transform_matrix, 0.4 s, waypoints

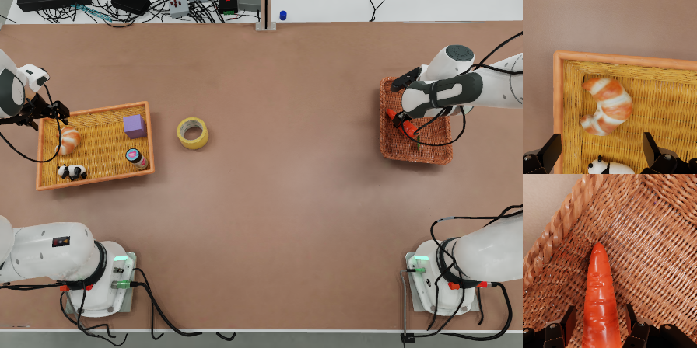R 492 -485 40, 0 0 -100, 52 -86 0, 58. L 431 720 134, -3 10 -99, 26 -96 -11, 87. Camera -71 22 1042, 34 1 -94, 0 -100 -1
right matrix: 0.857 0.516 -0.003 0.492 0.516 -0.857 -0.002 -0.485 -0.003 0.000 -1.000 0.040; gripper: 0.058
left matrix: 0.964 0.263 -0.029 0.431 0.265 -0.959 0.105 0.720 0.000 -0.109 -0.994 0.134; gripper: 0.087

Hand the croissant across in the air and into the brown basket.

right matrix: 0.857 0.516 -0.003 0.492 0.516 -0.857 -0.002 -0.485 -0.003 0.000 -1.000 0.045; gripper: 0.062
left matrix: 0.962 0.273 -0.023 0.437 0.274 -0.956 0.105 0.722 0.007 -0.107 -0.994 0.056
